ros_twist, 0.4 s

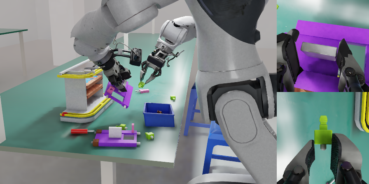R 287 -100 111, 43 38 -82, 89 -4 45, 20. L 319 79 142, -32 -57 -75, -20 82 -54, 45. Camera -28 1159 452, 25 -92 -29, -97 -26 0

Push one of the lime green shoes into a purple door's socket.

right_twist: {linear: {x: 0.044, y: 0.130, z: 0.048}, angular: {x: -0.38, y: -0.28, z: 0.73}}
right_gripper: {position: 0.000}
left_twist: {linear: {x: 0.000, y: 0.000, z: 0.000}, angular: {x: 0.00, y: 0.00, z: 0.00}}
left_gripper: {position: 0.000}
